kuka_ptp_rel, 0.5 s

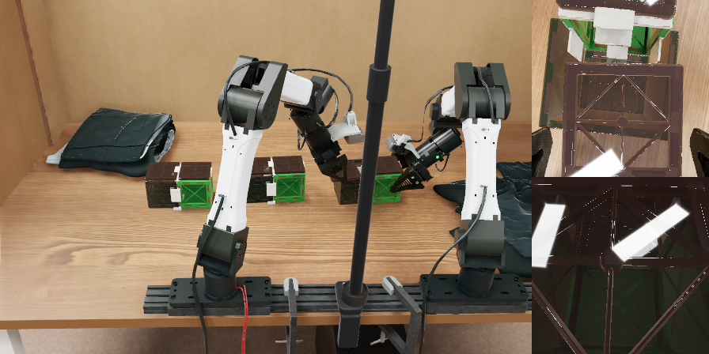R joints -4 129 85 -57 -49 -105, 380 -158 43, -5 75 -66, 100 9 2, 78. L joints -29 114 83 -40 23 48, 357 -17 95, 8 -49 -87, -99 -17 0, 90. Camera -862 171 862, 84 -1 -54, -1 -100 0

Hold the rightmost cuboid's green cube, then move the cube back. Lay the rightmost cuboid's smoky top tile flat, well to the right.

R: GRIP(68.4)
L: PTP_REL {A1 0.10, A2 0.02, A3 -0.18, A4 0.16, A5 -0.03, A6 -0.10}
L: GRIP(68.9)
